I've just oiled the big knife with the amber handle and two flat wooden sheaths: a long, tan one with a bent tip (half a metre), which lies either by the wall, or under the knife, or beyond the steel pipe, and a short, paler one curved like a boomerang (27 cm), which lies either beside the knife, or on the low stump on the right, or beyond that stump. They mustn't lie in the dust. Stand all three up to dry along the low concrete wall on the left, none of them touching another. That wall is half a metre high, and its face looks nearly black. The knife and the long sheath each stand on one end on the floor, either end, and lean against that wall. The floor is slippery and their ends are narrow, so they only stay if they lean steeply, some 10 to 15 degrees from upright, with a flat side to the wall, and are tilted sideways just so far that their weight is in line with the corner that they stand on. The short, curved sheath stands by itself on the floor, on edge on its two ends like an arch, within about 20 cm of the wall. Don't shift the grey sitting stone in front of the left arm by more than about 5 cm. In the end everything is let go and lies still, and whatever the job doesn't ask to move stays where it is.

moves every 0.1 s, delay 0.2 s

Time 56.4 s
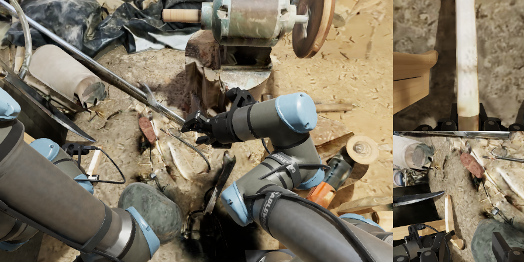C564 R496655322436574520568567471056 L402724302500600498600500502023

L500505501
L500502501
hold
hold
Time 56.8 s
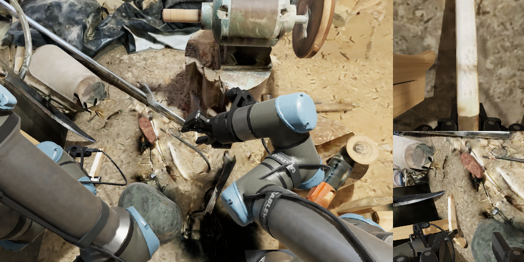C564 R496655322436574520568567471056 L403727302500600498600500502023

L500500501500500500527
L500500501500500500527
L500499500500500500527
L500499500500500500518
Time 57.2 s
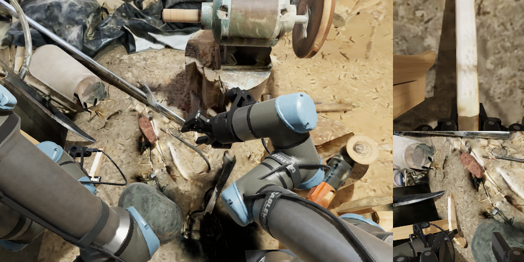C564 R496655322436574520568567471056 L403727302500600498600500502031

L500489500500500500506
L500479500
L504461501
L508453500
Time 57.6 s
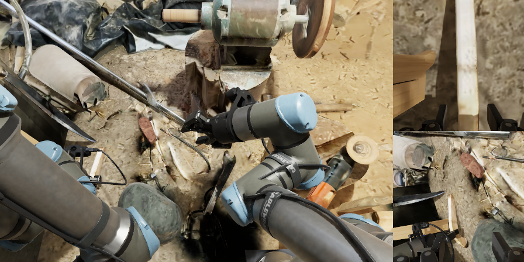C564 R496655322436574520568567471056 L403723302500600498600500502049

L515445501
L519444500
L519449502
L516456501
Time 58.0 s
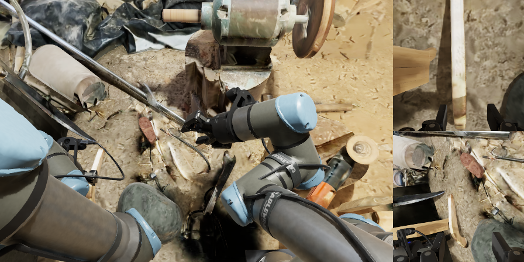C564 R496655322436574520568567471056 L407705302500600497600500503049

L509476502
L504489501
hold
hold
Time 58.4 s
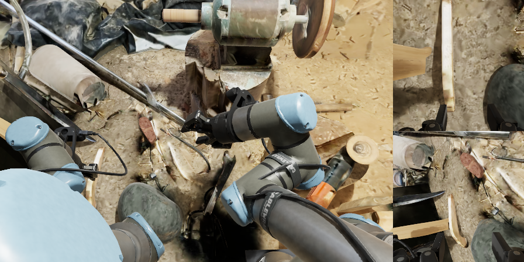C564 R496655322436574520568567471056 L411694302500600497600500503049

hold
hold
hold
hold
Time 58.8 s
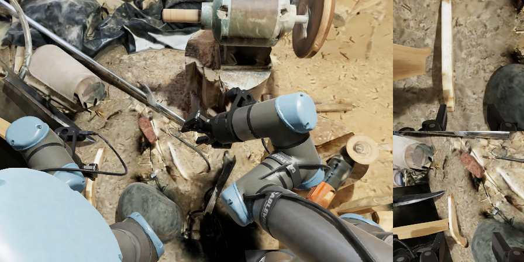C564 R496655322436574520568567471056 L411694302500600498600500503049

hold
hold
hold
hold
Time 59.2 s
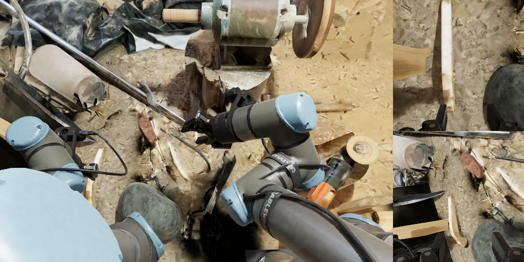C564 R496655322436574520568567471056 L411694302500600498600500502049

hold
hold
hold
hold
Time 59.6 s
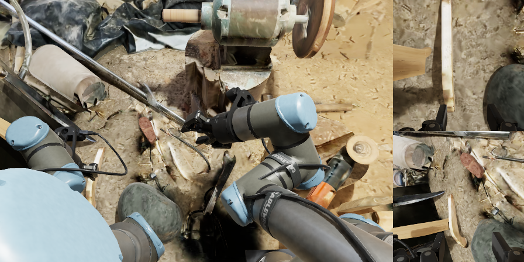C564 R496655322436574520568567471056 L411694302500600498600500502049

done
